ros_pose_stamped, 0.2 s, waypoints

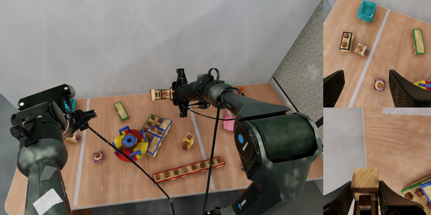R 428 -59 116, 60 31 -73, -77 0 -64, 31. L 265 267 199, 48 20 -85, 39 -92 0, 59. Camera -31 33 657, 59 -6 -80, -10 -100 0
right_pose: {position: {x: 0.4281, y: -0.0586, z: 0.1163}, orientation: {x: -0.693, y: 0.621, z: -0.131, w: 0.341}}
right_gripper: {position: 0.0311}
left_pose: {position: {x: 0.2645, y: 0.2673, z: 0.1991}, orientation: {x: -0.943, y: -0.193, z: -0.264, w: 0.054}}
left_gripper: {position: 0.0588}

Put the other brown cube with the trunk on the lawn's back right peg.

right_pose: {position: {x: 0.4129, y: -0.0190, z: 0.1007}, orientation: {x: -0.531, y: 0.786, z: 0.083, w: 0.306}}
right_gripper: {position: 0.0000}
left_pose: {position: {x: 0.2645, y: 0.2673, z: 0.1995}, orientation: {x: -0.944, y: -0.193, z: -0.264, w: 0.054}}
left_gripper: {position: 0.0600}
